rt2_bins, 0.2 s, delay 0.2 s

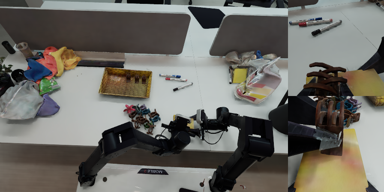R 286 -180 53, 15 91 -38, 99 -17 -2, 60. L 292 -137 86, 93 -25 -26, -27 -96 -4, 19. Camera -113 45 896, 56 2 -83, 5 -100 1

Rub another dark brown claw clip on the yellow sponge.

0 128 128 128 128 128 128 194 128 128 128 129 128 127 109
